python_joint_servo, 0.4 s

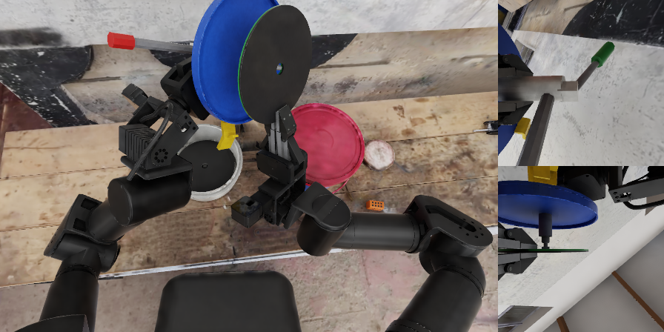R joints 122 -129 -97 -141 8 44 -73, 400 -85 411, 53 13 84, -55 -70 46, 5. L joints -40 18 -35 -135 140 -46 46, 515 7 418, 80 -60 4, 25 40 88, 30. Camera 151 -4 865, 33 -6 -94, -2 -100 5
right.servo_j([2.135, -2.259, -1.686, -2.454, 0.141, 0.767, -1.277])
right.gripper.move(0.005)
left.servo_j([-0.704, 0.307, -0.607, -2.353, 2.435, -0.805, 0.804])
left.gripper.move(0.030)

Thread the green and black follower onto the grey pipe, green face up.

right.servo_j([2.174, -2.325, -1.705, -2.385, 0.176, 0.756, -1.257])
right.gripper.move(0.000)
left.servo_j([-0.704, 0.308, -0.608, -2.353, 2.436, -0.805, 0.804])
left.gripper.move(0.000)
